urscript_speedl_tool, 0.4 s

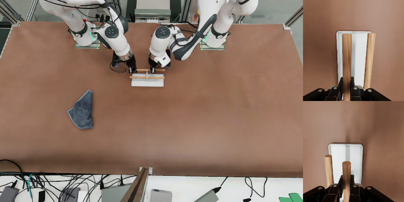R -117 915 527, 20 98 -2, 3 1 100, 15. L -7 913 524, -14 99 -1, -2 -1 -100, 15. Camera 1043, -1 95 32, 100 1 0

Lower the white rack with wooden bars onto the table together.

speedl(in_tool([-0.002, 0.000, -0.009, 0.01, 0.00, 0.00]), a=5) # right
rq_move(106) # right
speedl(in_tool([-0.002, 0.000, -0.006, 0.00, 0.01, -0.01]), a=5) # left
rq_move(106) # left
